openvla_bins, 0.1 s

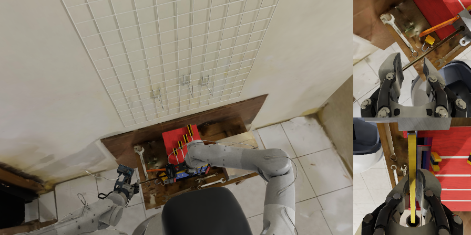R 48 263 1314, -18 46 87, -26 -88 41, 10. L -196 294 1233, 29 -30 91, 94 26 -22, 34. Camera 1481, -1 -41 -91

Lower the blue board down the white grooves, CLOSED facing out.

128 129 130 128 128 128 0 124 121 132 123 126 123 68
